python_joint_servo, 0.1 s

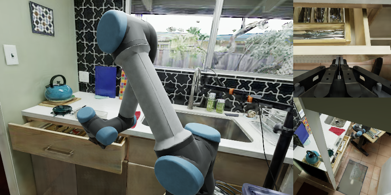R joints -178 -54 128 -177 -117 63, 502 41 189, 21 -45 -87, -90 -44 1, 1. Camera -123 483 703, 59 -76 -27, -78 -62 7
arm.servo_j([-3.103, -0.936, 2.232, -3.082, -2.049, 1.102])
arm.gripper.move(0.001)

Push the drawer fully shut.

arm.servo_j([-3.137, -0.929, 2.222, -3.104, -2.041, 1.067])
arm.gripper.move(0.000)
